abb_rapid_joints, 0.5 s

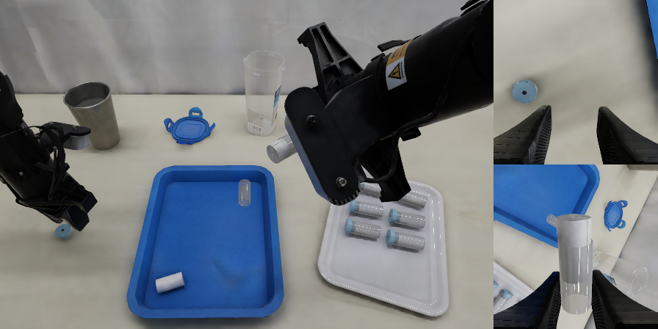R joints 37 76 -64 -3 44 -88, 287 -83 268, 50 37 -79, 63 47 62, 22. L joints -3 103 -59 -10 52 26, 306 253 80, -3 -11 -99, -38 -92 11, 36. Camera 19 -16 506, 68 0 -73, 1 -100 1
T_ROB_R: MoveAbsJ [36.9,75.7,-63.8,-2.8,44.2,-87.7], vmax, fine, tool0;
T_ROB_R: g_MoveTo 21.8;
T_ROB_L: MoveAbsJ [-2.6,103.3,-59.4,-10.3,51.8,25.7], vmax, fine, tool0;
T_ROB_L: g_MoveTo 35.6;

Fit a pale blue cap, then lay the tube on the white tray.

T_ROB_R: MoveAbsJ [36.8,75.7,-63.8,-2.7,44.6,-87.7], vmax, fine, tool0;
T_ROB_R: g_MoveTo 0.0;
T_ROB_L: MoveAbsJ [0.0,106.9,-61.5,-4.7,50.1,23.0], vmax, fine, tool0;
T_ROB_L: g_MoveTo 36.5;
